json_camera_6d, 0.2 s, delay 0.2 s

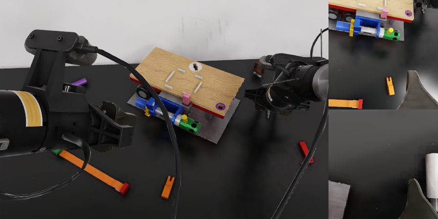R 272 -12 701, 18 17 97, 95 21 -21, 31. L -61 14 364, 51 2 86, 84 19 -50, 33. Camera 567, -3 -62 -78
{"right": {"position": [0.272, -0.012, 0.701], "rotation": [0.237, -0.964, 0.123, 0.955, 0.207, -0.213], "gripper": 0.031}, "left": {"position": [-0.061, 0.014, 0.364], "rotation": [0.175, -0.981, -0.082, 0.843, 0.192, -0.502], "gripper": 0.033}}

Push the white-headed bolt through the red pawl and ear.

{"right": {"position": [0.275, -0.009, 0.706], "rotation": [0.248, -0.961, 0.124, 0.952, 0.218, -0.214], "gripper": 0.032}, "left": {"position": [-0.062, 0.013, 0.364], "rotation": [0.176, -0.981, -0.083, 0.844, 0.194, -0.501], "gripper": 0.033}}
